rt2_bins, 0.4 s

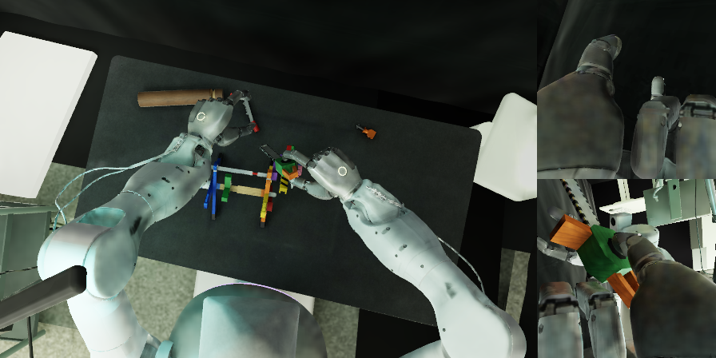R 459 -19 325, 9 79 -61, -84 -26 -47, 24, tips -48 -80 198, -46 -112 198, -27 -79 96, -7 -82 91, 12 -87 82. L 577 97 261, 35 -52 -78, 93 32 20, 54, tips -57 63 197, -56 128 197, -26 78 96, -7 82 92, 11 86 82. Camera 381 10 1287, 4 1 -100, 16 -99 0

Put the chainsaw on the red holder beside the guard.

0 59 155 125 60 107 207 255 128 128 128 128 128 128 128 128 128 128 128 128 128 128 128 128 128 128 128 128 128 103 128 128 128 128 128 128 128 128 128 128 128 128 128 128 128
